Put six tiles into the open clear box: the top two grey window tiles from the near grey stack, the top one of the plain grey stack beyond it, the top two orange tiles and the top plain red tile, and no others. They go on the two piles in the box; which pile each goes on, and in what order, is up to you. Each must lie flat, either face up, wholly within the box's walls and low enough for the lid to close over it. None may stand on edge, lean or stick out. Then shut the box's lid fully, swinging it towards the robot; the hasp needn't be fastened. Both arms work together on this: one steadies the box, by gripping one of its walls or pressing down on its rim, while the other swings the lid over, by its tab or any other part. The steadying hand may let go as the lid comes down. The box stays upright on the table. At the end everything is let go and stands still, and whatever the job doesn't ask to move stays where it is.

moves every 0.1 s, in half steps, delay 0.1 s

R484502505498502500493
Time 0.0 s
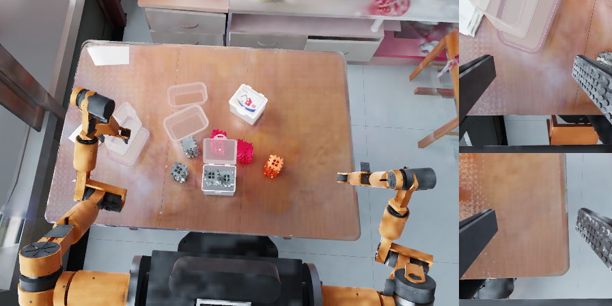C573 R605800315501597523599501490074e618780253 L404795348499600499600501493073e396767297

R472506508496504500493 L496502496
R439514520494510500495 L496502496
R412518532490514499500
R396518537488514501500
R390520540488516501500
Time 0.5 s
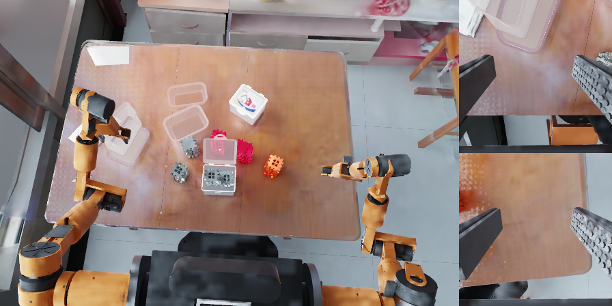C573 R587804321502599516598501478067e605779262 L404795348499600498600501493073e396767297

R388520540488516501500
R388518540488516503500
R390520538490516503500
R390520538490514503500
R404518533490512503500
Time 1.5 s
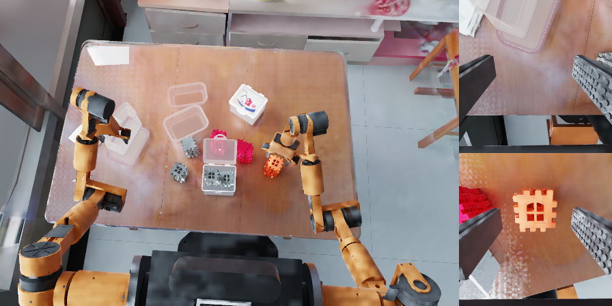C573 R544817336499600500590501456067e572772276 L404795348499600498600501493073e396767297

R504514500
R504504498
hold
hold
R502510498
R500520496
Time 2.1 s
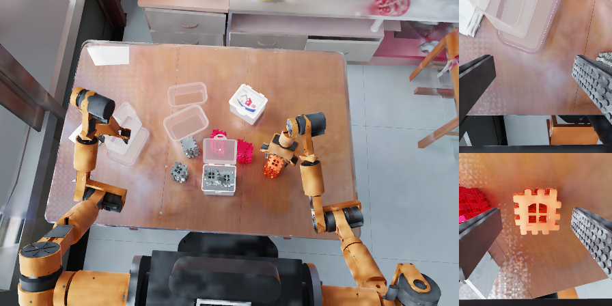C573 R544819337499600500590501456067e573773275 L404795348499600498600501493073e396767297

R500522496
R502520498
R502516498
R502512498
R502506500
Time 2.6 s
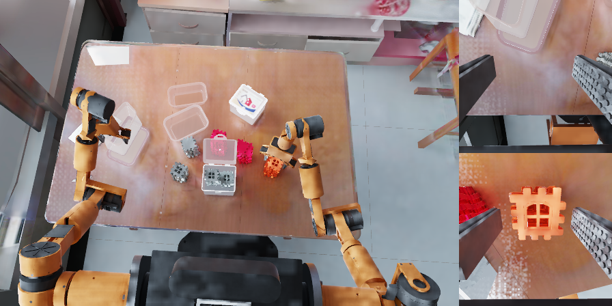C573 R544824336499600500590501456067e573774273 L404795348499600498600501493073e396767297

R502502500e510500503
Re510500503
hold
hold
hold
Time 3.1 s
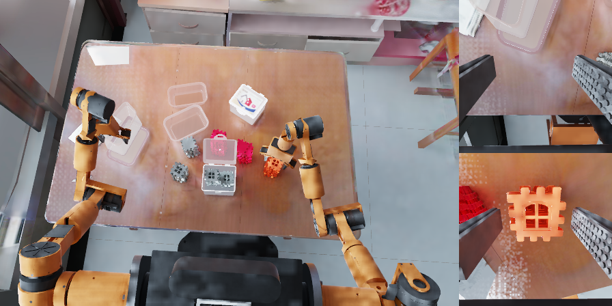C573 R544824336499600500590501456067e574774273 L404795348499600498600501493073e398768296

R500502498500500500493 L514504495500492500494
R500502498500500500493 L526508492500484500494
R500502500500500500481 L555516482500470500495
R500502500500500500487 L576524473502456500500
R500484500500500500492 L588528468502452498500
R500468500 L590530466500448498500
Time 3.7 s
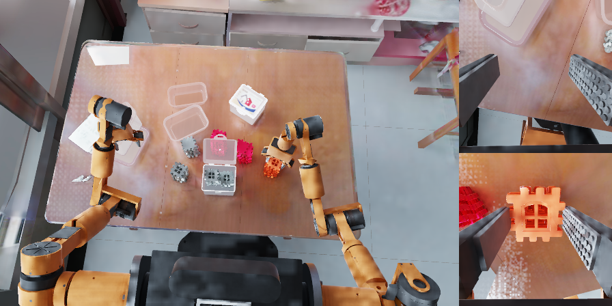C573 R544824336499600499590500457051e573773274 L419800342500600499596501527067e412772291

R486452497500510500500 L592530466500448500500
R471440492500520500500 L592530466502448500500
R447462484500536500506 L592530468502448500500e565516449
R428488477500552500500e447492490 L592530466500448500500e553512452
R420496473500554500500e447494484 L580530469500456500500
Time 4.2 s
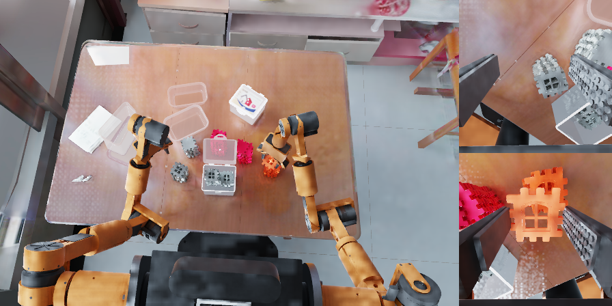C573 R534813333500600500573500432051e564770275 L443808333500600500569500573067e431776279

R420498475500552500500 L572528473502462500500
R418500473500554500500 L547534483502474500500e510512469
R418500473500554500500 L527540488500486500500e477518484
R418500473500552500500e455486485 L510534495
R418500473500554502500e465486492 L502526498
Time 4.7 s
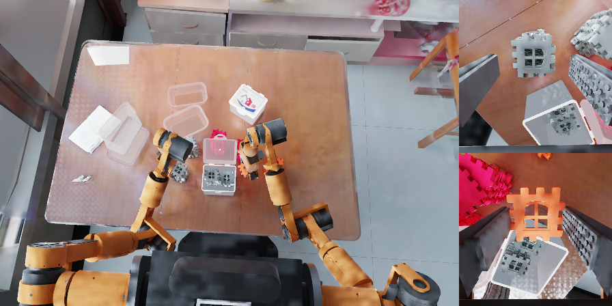C573 R512813325500600499527499404051e549767270 L455816329500600501551499586067e436779271

R432502479502546500500 L500514500e464508508
R439504480500538500500 Le457506519
R459516489500526500500e507496516
R478526494500514500500
R492526497 Le471502514
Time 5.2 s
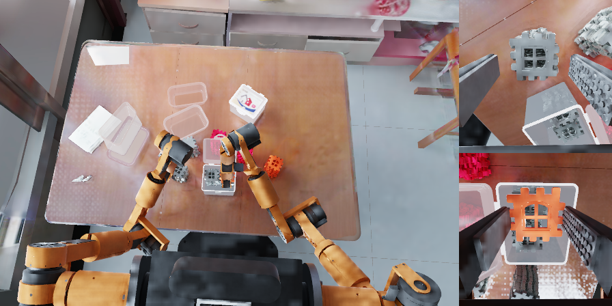C573 R499816322500600500495500400051e546765270 L455819329500600500552500586067e430780272

R496522498 Le463502519
R500514500e519506511
Re519504515
hold
hold
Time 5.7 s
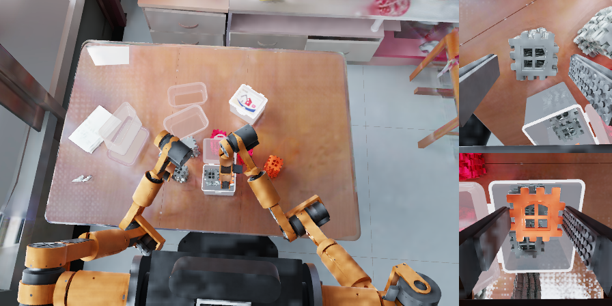C573 R499820322500600499494499400051e548766271 L455819329500600500552500586067e427780273

hold
hold
hold
hold
hold
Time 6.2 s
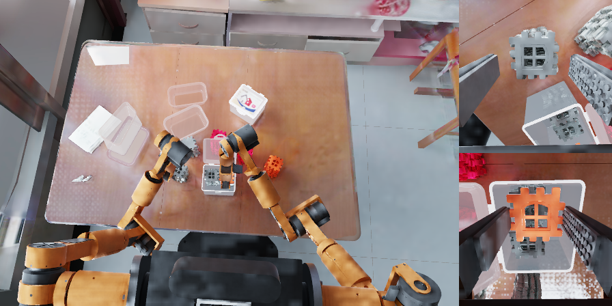C573 R499820322500600499494499400051e548767271 L455819329500600500552500586067e425781274

hold
R500512500 L498510502
R500526500500496500500 L494522502500502500500
R504532500 L496520502e468504504
R508530499e529512508 L498518500e464502508
R504528498e529508512 L498510500
R502524502
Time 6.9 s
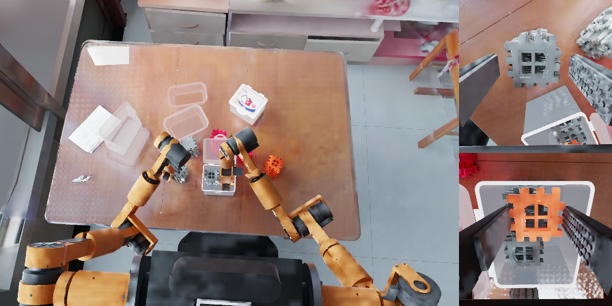C573 R500827321500600499496499400051e551768271 L454823330500600501552500585067e420781275

R500520502
R500518500 Le479498511
R500510498500500500514e519502511 Le473496516
R500504500500500500511e521500517
R504500504502500500508
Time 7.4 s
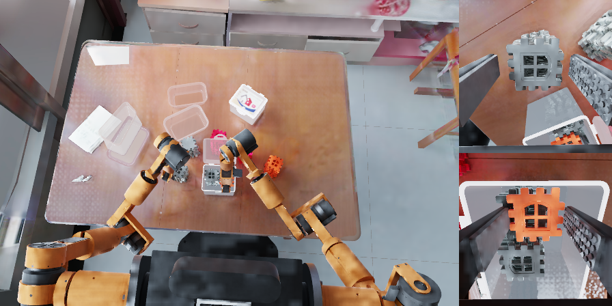C573 R499831321500600499496499400061e554769272 L454823330500600500553500585067e418781276

hold
hold
hold
hold
hold
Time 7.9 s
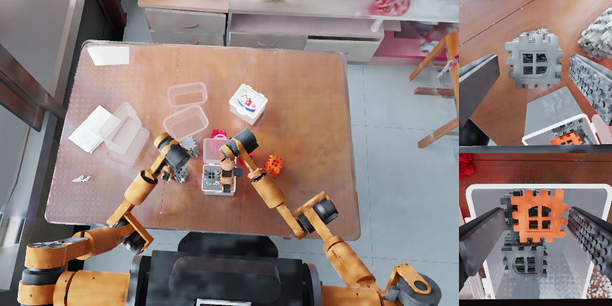C573 R499830322500600500495500400061e555769273 L454823329500600500552500585067e417781276

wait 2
R498482500 L500500500500500500493
R500464500 L500502500500500500493
R502440500 L500502500500500500481
R504422502 L500500500500500500486
R533438514500510500500e527484536 L502482500500500500492e487492519
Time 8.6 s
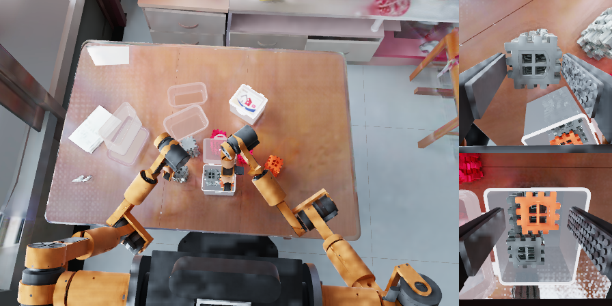C573 R501819322500600500495500400061e557767276 L455823330500600501552499585051e418781277

R564460522500518500500e550496535 L504466500e492488527
R596482532500522500505 L528456494500488500500
R611496537500528500505 L555450488500474500500
R617502538500530498505 L585470482500464498506
R617502538500528500500 L603494479500456498500e576486491
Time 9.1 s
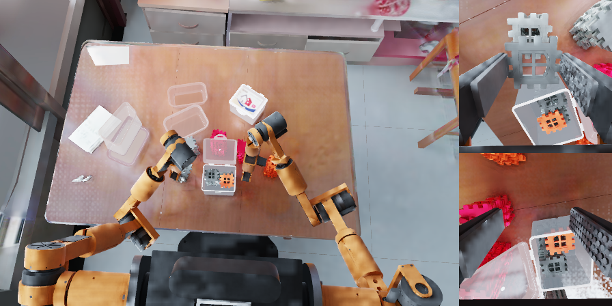C573 R524813330500600500473500404065e570768281 L465813327500600501535499594051e427777279

R604504533500526500500 L599502479500460500500e560484494
R592508530500524500500 L587502482500464500500
R557524518500514500500 L561514486500476500500
R531540508498508500500 L539526489500486500500e500500502
R512534503 L518528495500492500500e475504516
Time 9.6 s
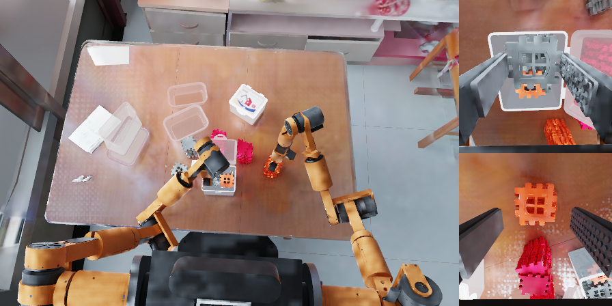C573 R544818336499600500457500410065e583770281 L486816322501600500505500600051e440775277

R504526502 L502526500
R500514500 L498514500
hold
hold
hold
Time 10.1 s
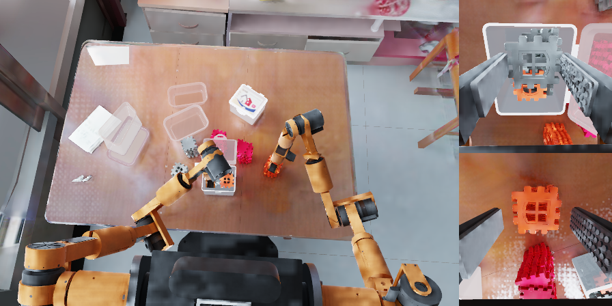C573 R544821337499600499456499410065e583772279 L486819323500600501505499600051e436776278

R500506500502504500500 L496512500
R502512500502508500500 L494524498500504500500
R502516498500506500500 L492530499
R500516498 L492530499e466506508
R500514500 L494526500e469504512
R500512500 L494524502
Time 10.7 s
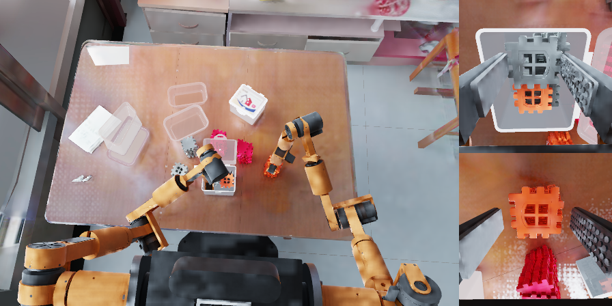C573 R544825337499600500453500412065e583773278 L484827322500600500506500600051e432777277

R500506500 L498520500
L500516500
L500510500500500500514
L500502500500500500511
L500500500500500500507
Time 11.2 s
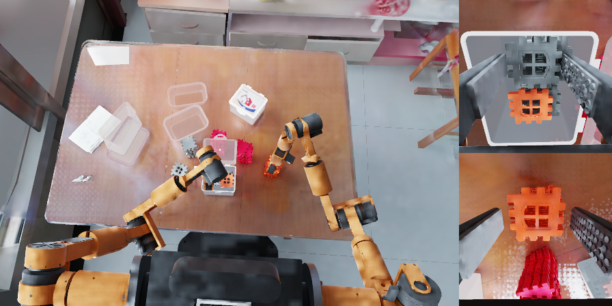C573 R544825336499600500453500412065e583773277 L484829323501600501506499600060e430778278

hold
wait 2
R500502500500502500495 L500482500
R500502500500502500495 L500466500
R500502498500500500482 L496442502
R500502498500500500485 L494424502500504500500
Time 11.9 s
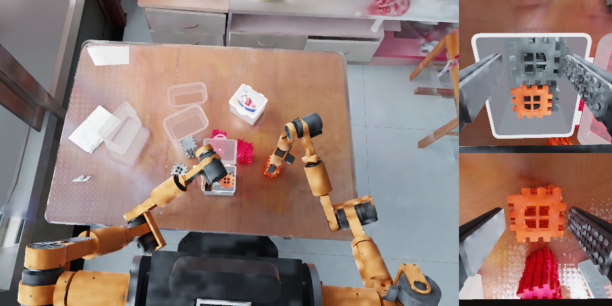C573 R545826336499600500452500412055e583773278 L483823322500600500507500600061e429777280

R500482500500500500492 L464442508500518500500
R500462500 L435466516500530500500
R474446494500494500500 L413486522500538500506e407496542
R449436485500488500500 L403496523500544500506e390496540
R416460476500478500506 L409500522500538500505
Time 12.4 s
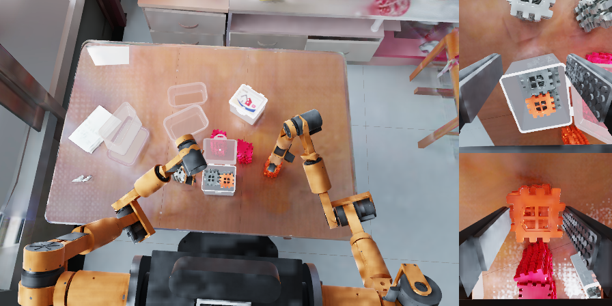C573 R540816334500600500456500410051e579770280 L466814326500600500537500593064e418775287

R390488467500470500500 L425502519500532500500
R381496464500468500500 L451518511500520502500
R381494464500468500500 L472532508500510500500
R391496465500470500500 L488530503
R400498469500474500500 L496524500
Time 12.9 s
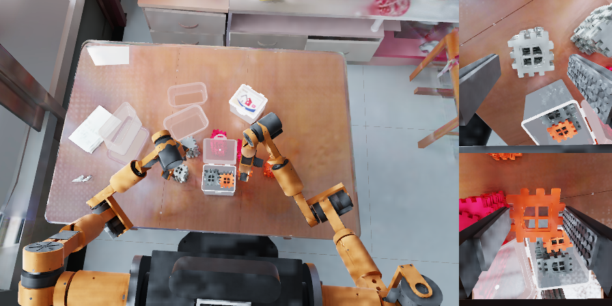C573 R510814325500600499484500401051e563766281 L454818330501600500553499585065e403774289

R426512477500482500500 L500512500
R451522485500488502500 L500504498
R480526493
R496526498e514504505
R500516500e515500509
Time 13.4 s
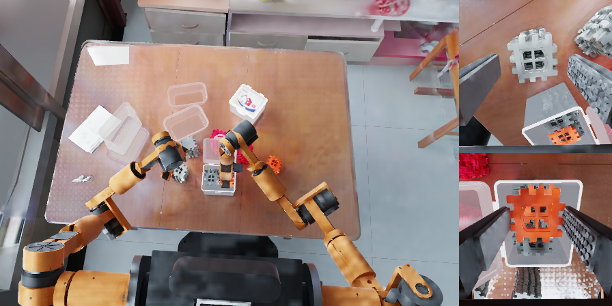C573 R498819321499600499495499400051e555764279 L455820330501600500553499585065e402775288

R502504502
hold
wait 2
R500512500 L500504500500492500500
R500522500 L502508500500484500500
R504528500 L502514498500486500500
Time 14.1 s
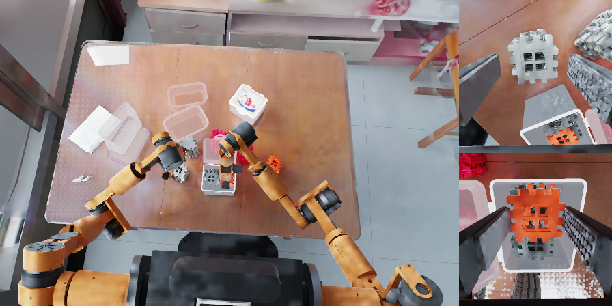C573 R498821322499600499495499400051e557765280 L454821330501600500547499588065e402776287

R506528500 L502518498500492500500
R504526500 L500516498
R502524500e515502507 L500514500
R502518500e517498511 L500508500
R502514500
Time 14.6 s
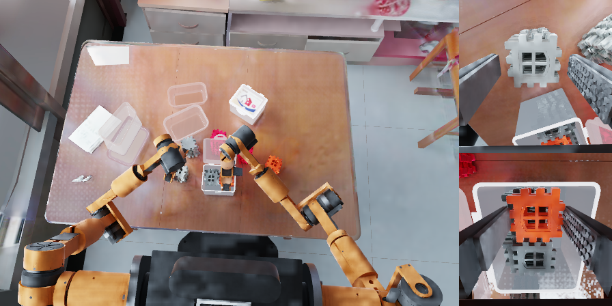C573 R499828322499600499495499400051e559767279 L455824329501600500544499590065e402777285

R500508500500502500514
R500504500500502500511
R500502500500500500508
Re505496508
Re505496508
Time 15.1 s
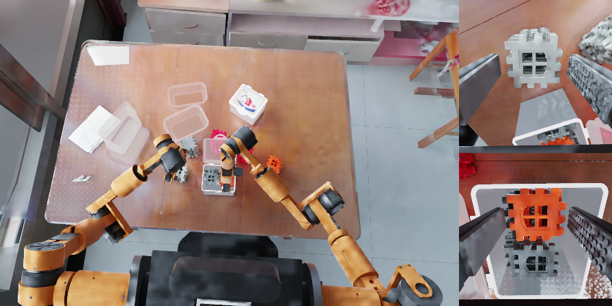C573 R499829321499600499494499400061e560767279 L455824329501600500544499590065e402777285

hold
hold
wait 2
R500482500 L500502500500500500495
R500464500 L500502500500500500495
R504440502 L500502500500500500482
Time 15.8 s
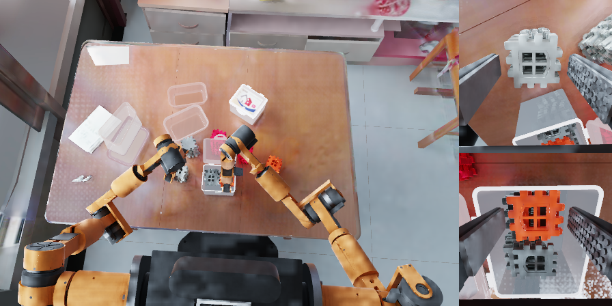C573 R500826322500600499494499400061e562766281 L455825329501600500544499590061e402777286

R508424503500498500500 L500502500500500500485
R537444516500482502500 L500482500500500500492
R568468525500470504500 L500464500
R591488536500466506505 L524450496500490500500
R597496542500460506505 L547440491500482500500
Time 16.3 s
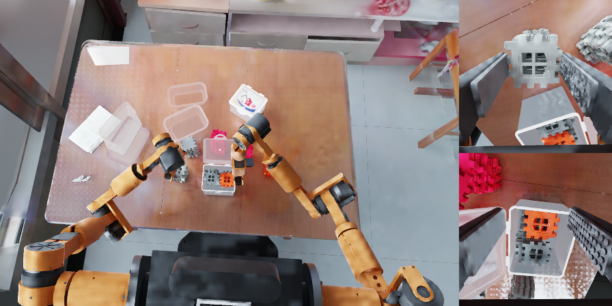C573 R512813326496600499516500401062e571762288 L456818329500600500541500591051e408776286

R580502555498450506505 L579462483500474500506
R559504566496444506500 L603490477500464500500
R533506574498442504500 L603500477500466500500
R513508579498438504500e486454537 L593502480500470500500
R495510575496444504500e458452533 L565514486500480498500
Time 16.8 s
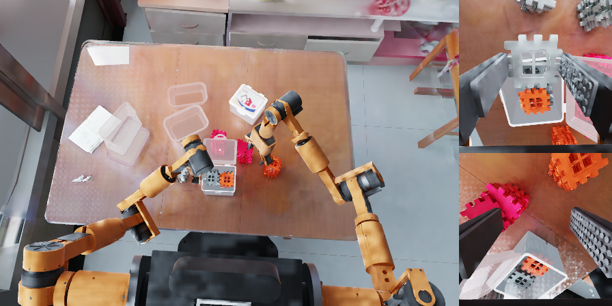C573 R526815344493600494567500426065e582755297 L480814324500600500511500599051e427774285

R480514563496452502500 L541526489500488498500
R459516541498470500500 L518530493500494500500
R443518520500488500500 L504526498
R452512507 L498514500
R470508500
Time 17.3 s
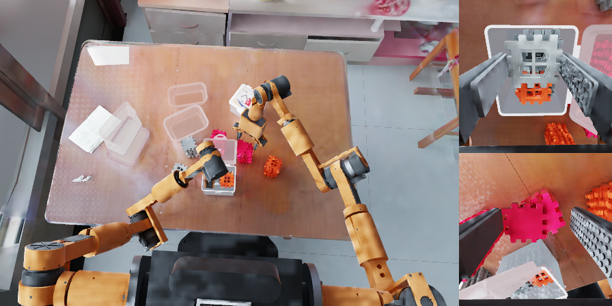C573 R516819354493599490583500444065e570745302 L485819322501600500506500600051e433775282

R486502501
Re490504495
Re492506495
hold
hold
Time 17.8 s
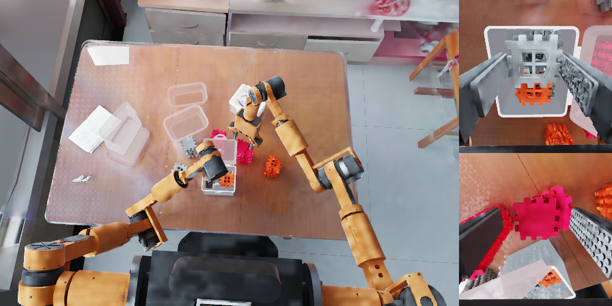C573 R514820354494599491583500444065e567744301 L485819322501600500506500600051e432775281

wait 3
R500512500 L500514500
R498522498 L498528502
R498522498 L494530502
R500518500 L492530501
R500510500 L496526500
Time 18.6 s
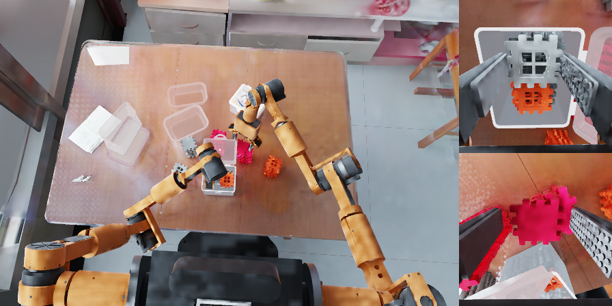C573 R514824354493599491583500444065e566745301 L485826323501600500506500600051e430776280

L498520500
L498510500500502500514
L500502500500502500511
Re492504495 L500500500500500500507
Re492504495
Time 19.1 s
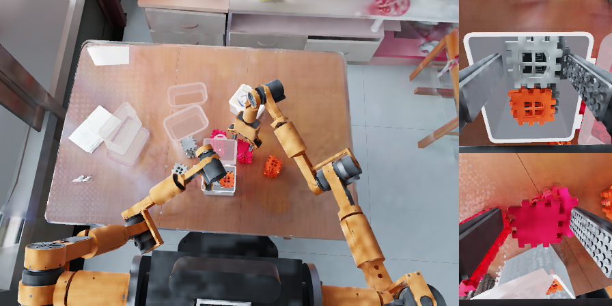C573 R514824354494599491583500444065e566746300 L484828323501600500507500600061e429777280

hold
hold
hold
hold
hold
